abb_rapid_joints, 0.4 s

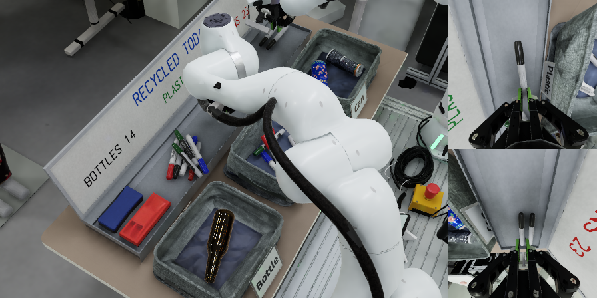R joints 23 17 -14 -104 -15 118 -72, 622 -387 104, 0 -28 -96, 100 -1 0, 17. L joints -29 29 0 -85 -2 115 56, 586 30 93, -1 -5 -100, -100 -9 2, 14. Camera 98 865 1199, 30 -52 -80, -86 -51 1
T_ROB_R: MoveAbsJ [23.2,16.7,-14.3,-104.0,-14.6,117.7,-72.2], vmax, fine, tool0;
T_ROB_R: g_MoveTo 16.8;
T_ROB_L: MoveAbsJ [-28.7,29.0,-0.3,-85.4,-1.6,114.8,56.2], vmax, fine, tool0;
T_ROB_L: g_MoveTo 13.9;

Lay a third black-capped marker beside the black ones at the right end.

T_ROB_R: g_MoveTo 17.2;
T_ROB_L: MoveAbsJ [-30.6,32.8,-0.7,-80.2,2.1,112.8,58.2], vmax, fine, tool0;
T_ROB_L: g_MoveTo 0.1;
